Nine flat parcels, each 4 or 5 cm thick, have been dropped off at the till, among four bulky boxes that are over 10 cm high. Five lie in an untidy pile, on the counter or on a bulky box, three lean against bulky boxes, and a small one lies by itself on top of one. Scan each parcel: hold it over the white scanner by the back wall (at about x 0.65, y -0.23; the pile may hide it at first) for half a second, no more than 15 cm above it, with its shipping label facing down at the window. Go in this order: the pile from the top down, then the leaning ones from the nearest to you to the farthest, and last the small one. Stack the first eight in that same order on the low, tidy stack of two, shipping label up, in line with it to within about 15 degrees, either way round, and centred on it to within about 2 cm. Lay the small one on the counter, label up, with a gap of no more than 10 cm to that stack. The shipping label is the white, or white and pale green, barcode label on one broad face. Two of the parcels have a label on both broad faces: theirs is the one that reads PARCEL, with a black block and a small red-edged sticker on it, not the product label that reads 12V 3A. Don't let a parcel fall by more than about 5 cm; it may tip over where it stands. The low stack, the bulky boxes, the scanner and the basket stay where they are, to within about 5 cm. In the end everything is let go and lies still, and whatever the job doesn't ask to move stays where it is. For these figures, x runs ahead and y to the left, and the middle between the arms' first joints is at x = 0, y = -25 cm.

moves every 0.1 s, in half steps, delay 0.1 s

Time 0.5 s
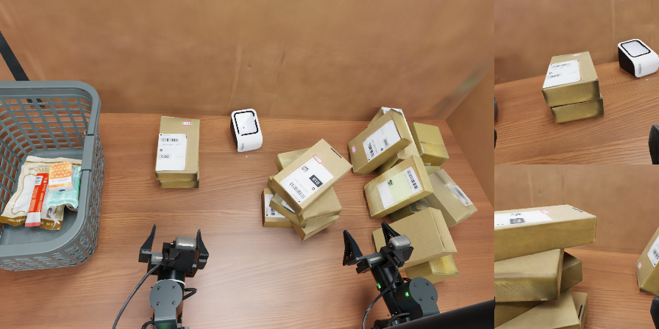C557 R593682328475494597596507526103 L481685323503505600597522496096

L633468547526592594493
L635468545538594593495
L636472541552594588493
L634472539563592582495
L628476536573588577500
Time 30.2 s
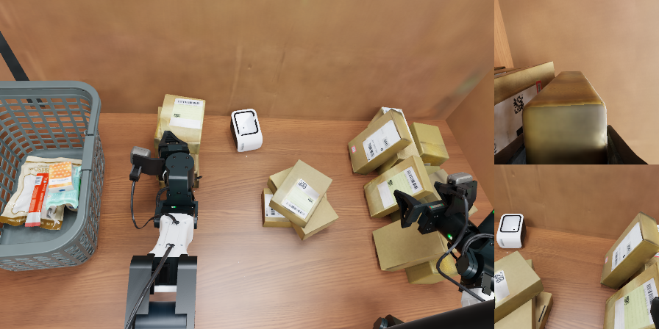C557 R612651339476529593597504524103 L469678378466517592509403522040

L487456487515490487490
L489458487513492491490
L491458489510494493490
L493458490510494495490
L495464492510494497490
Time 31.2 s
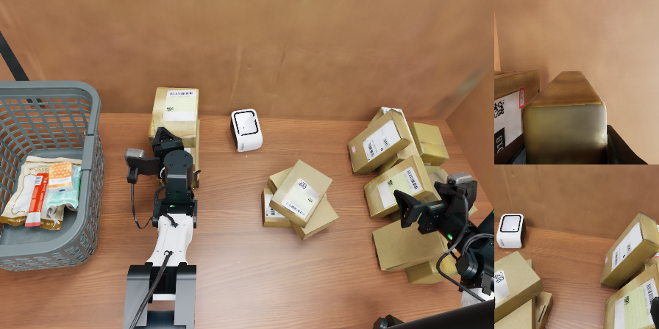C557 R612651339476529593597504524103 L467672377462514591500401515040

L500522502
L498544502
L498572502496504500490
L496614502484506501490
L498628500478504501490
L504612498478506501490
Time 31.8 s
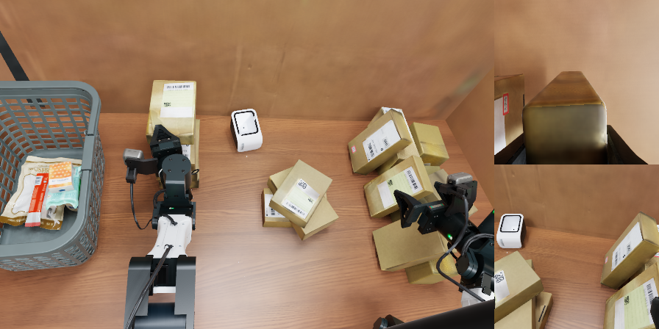C557 R612651339476529593597504524103 L465672378460507592500400507040

L508584497482506501514
L508568497486506501500
L508564497486506501505
L508576495482506501494
L508578497472506500500
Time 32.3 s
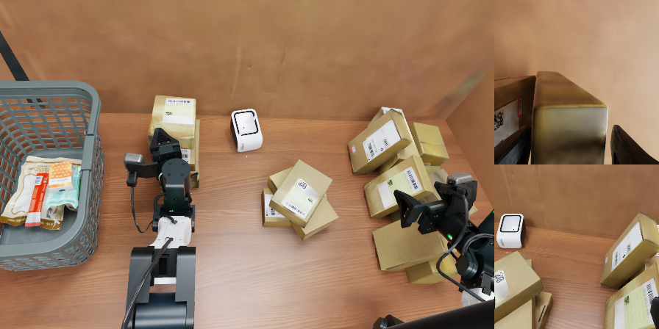C557 R612651339476529593597504524103 L465675378461506592500400506048

L508578499464506500500
L508568503454506499513
L507532509458506499513
L507504510462506498511
L505496510464506498505
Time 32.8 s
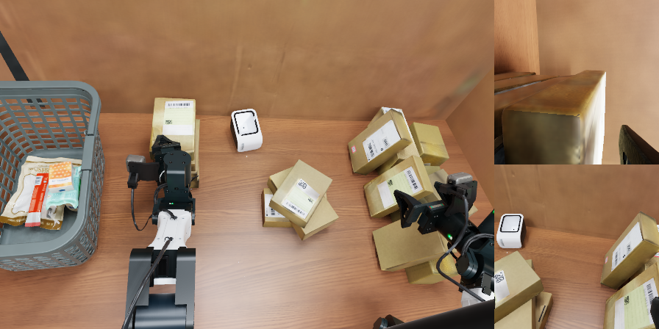C557 R612651339476529593597504524103 L465685378461531587498406533061

L505502508470504498500
L506510506476504498500
L504518504484504499500
L506526502488504499500
L505534480488504499500
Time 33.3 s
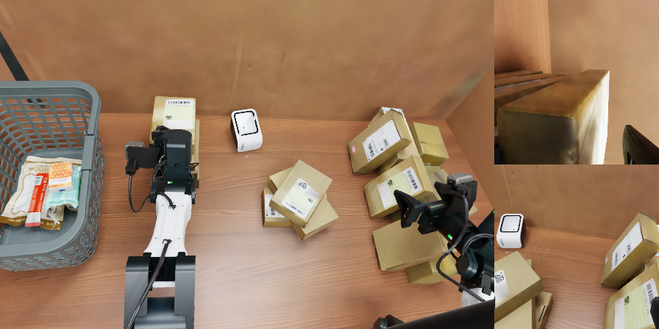C557 R612651339476529593597504524103 L465680379462542582498411545064

L507538458488504499500
L508538440488504499500
L507544428486504499500
L523540427490510495500
L537534424497516492500
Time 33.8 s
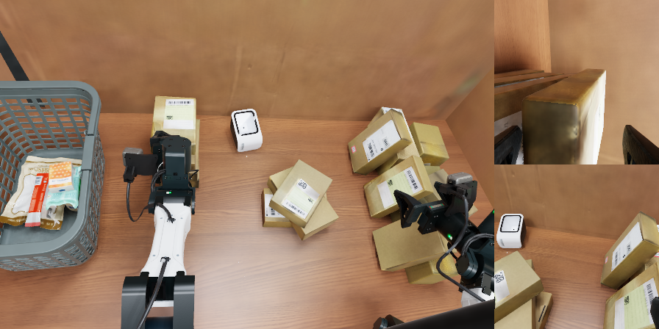C557 R612651339476529593597504524103 L466678372462541583498410543064

L579542423493542508507
L617560423488566527507
L628584436478582557506
L624596448477590579500
L607598457482588597500
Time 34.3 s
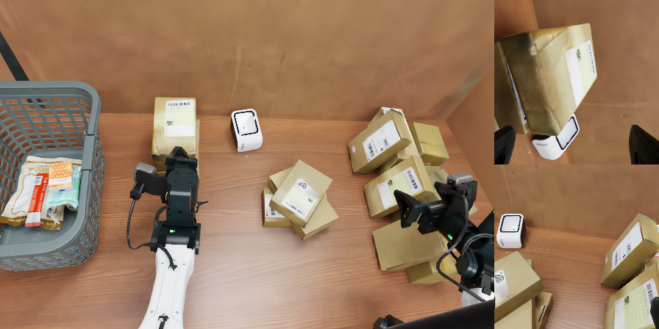C557 R612651339476529593597504524103 L479675359481531593520408535073

L601598458487588605500
L593592460495586612500
L589590460501584614500
L585588457509580615506
L583588455515580615506
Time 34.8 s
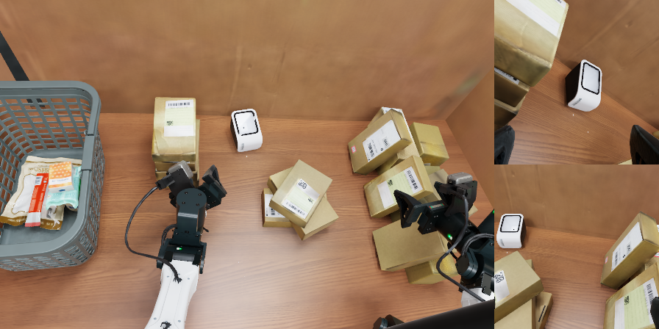C557 R612651339476529593597504524103 L493680355509524597580440507075

L581592455519576615505
L581596455523574616500
L581602453529572614500
L579606451531570614500
L579606449537568613500
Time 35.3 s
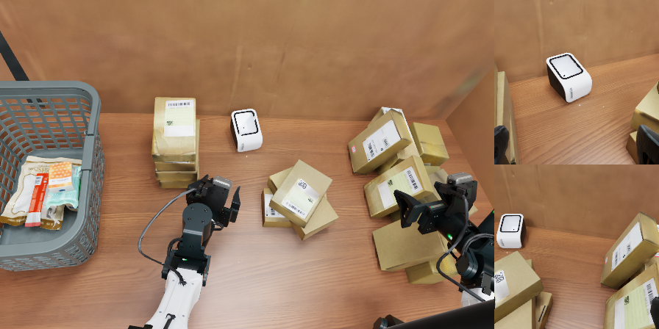C557 R612651339476529593597504524103 L505681352534513593593506465081

L580602447543566611500
L580604447547564609505
L580604445551560606505
L582602447557558602500
L580602445562556600500
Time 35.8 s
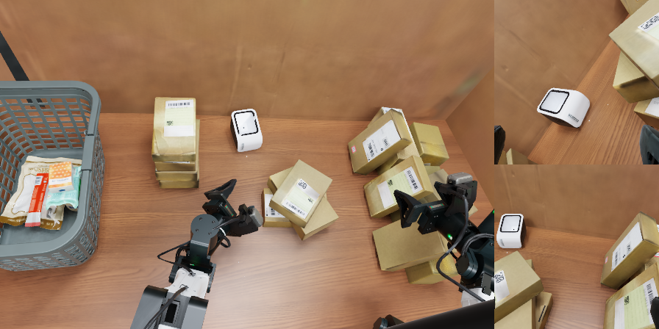C557 R612651339476529593597504524103 L519684349557505582554573458086

L577602453564550596500
L577596457566548591500
L572590477544536569500
L566574496523526548500
L544554499510516527500
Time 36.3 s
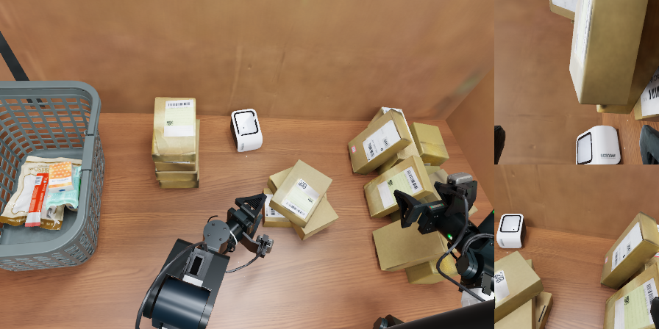C557 R612651339476529593597504524103 L534692346573504568502600491086

L525550490499510518500
L511556483491508513500
L509554481487506511500
L509554483487506509500
L507554482485506509500
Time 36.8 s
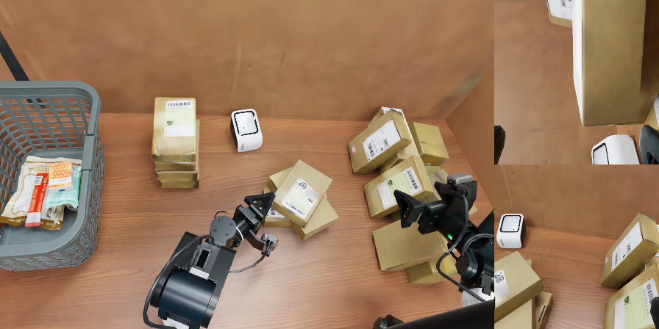C557 R612651339476529593597504524103 L538692347575504566496600499086

L505548482488506507500
L503532484492504505500
L503524484494504504500
L501514488494504502500
L501510492
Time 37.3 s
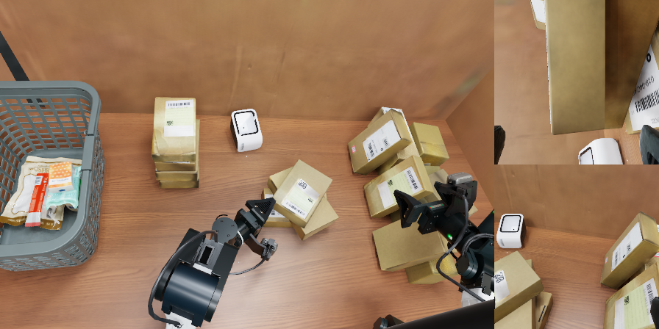C557 R612651339476529593597504524103 L538697346576509564492600495086

L498504496
hold
hold
hold
hold
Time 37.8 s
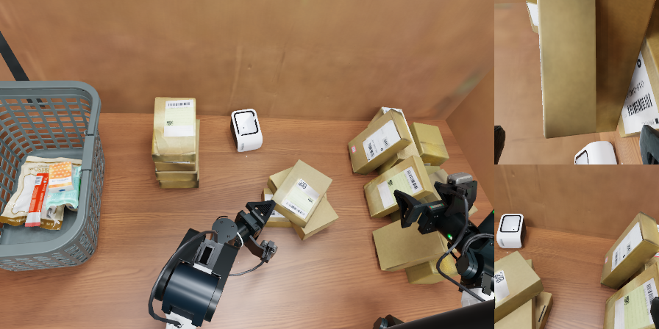C557 R612651339476529593597504524103 L539698345577511563492599493086

L513500515
L526500530
L537496547
L542490557504498498500
L540488557506496496500
L537490554504494496500
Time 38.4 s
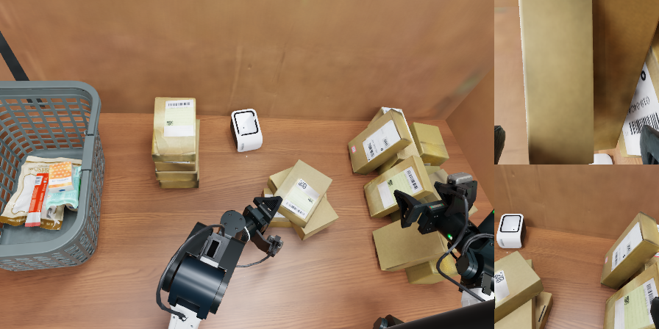C557 R612651339476529593597504524103 L545700350579512561491599492086

L523490542502494498500
L512488529502494498500
L503486520504494496500
L503488518504494496500
L503488518504494498500
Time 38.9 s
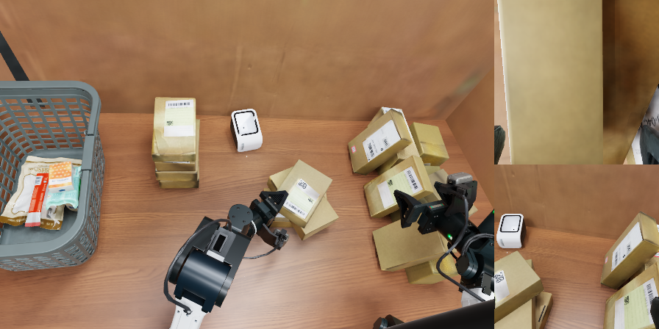C557 R612651339476529593597504524103 L548701353578513561491599492086

L503486518504494496500
L503486514504496496500
L501492508
L500498504
hold
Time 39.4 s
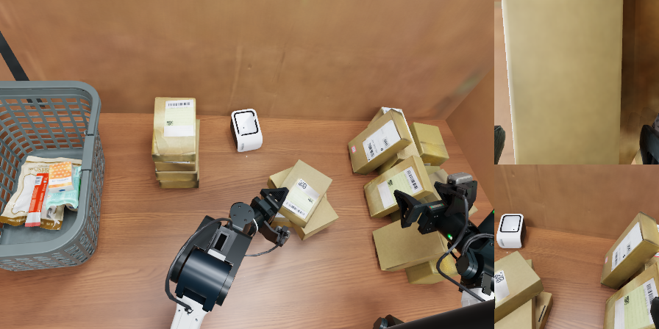C557 R612651339476529593597504524103 L548699355577511563492599493086

hold
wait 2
L500496500502500500488
L498494500502500498488
L498490498504500496479
L498490498504500496484
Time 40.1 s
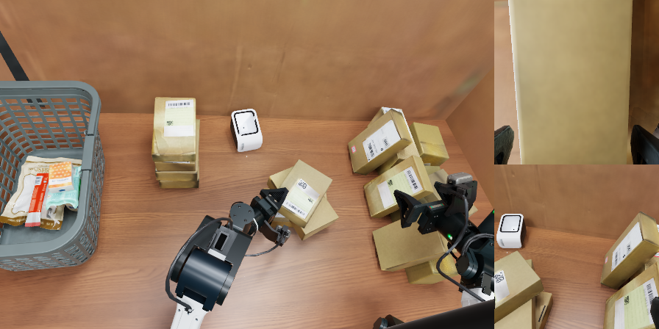C557 R612651339476529593597504524103 L548698356577509563493600495070

L498496496502500496483
L496500496500500496490
L498502496500500498492
L498500496
L500500498498500500480
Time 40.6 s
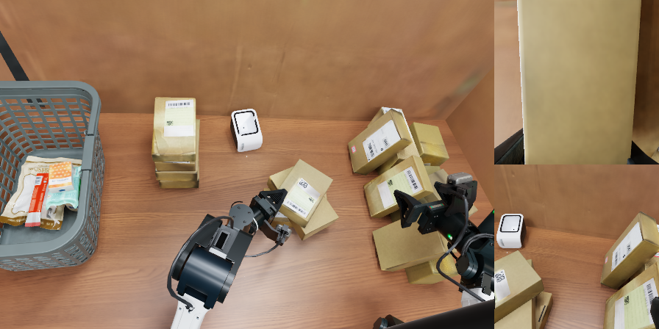C557 R612651339476529593597504524103 L548697356577505563496600497047

L500500498498500500481
L500498498500500500460
L500496498500500500460
L500476498500500500460
L500456498
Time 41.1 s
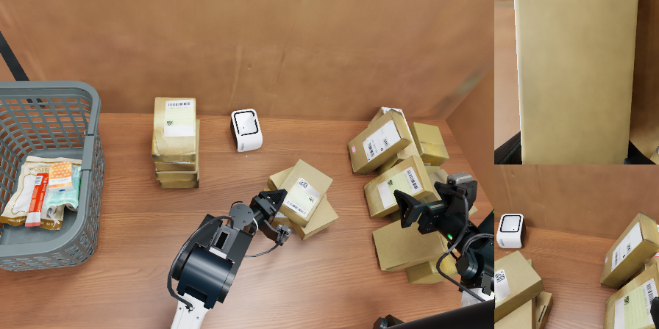C557 R612651339476529593597504524103 L548697356577505563495600497046

L493430512493494484490
L484408527488486465490
L477402549474480438490
L470396564461474417490
L466410568448476404490
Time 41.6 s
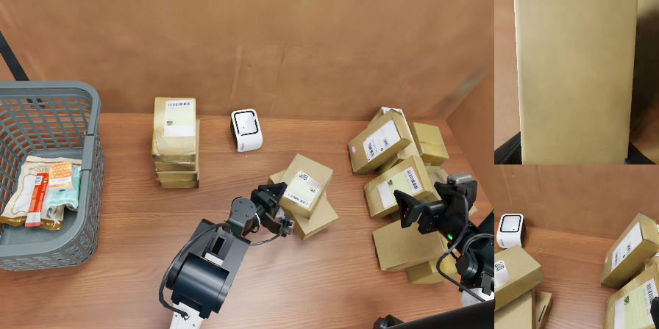C557 R612651339476529593597504524103 L547691360574504567510598483046

L460428568441478398490
L462444564439482396490
L464462562435486394490
L466472558435490392490
L464474558437490390490
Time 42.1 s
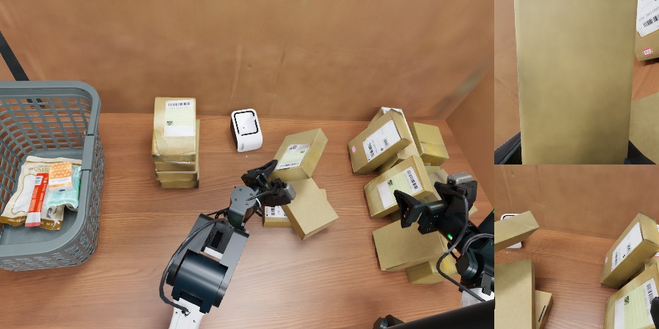C557 R612651339476529593597504524103 L542685372563492578564562455046

L464472558441492388490
L464472556443492386490
L464474556447494384490
L464474556449494384490
L464478556452494383490
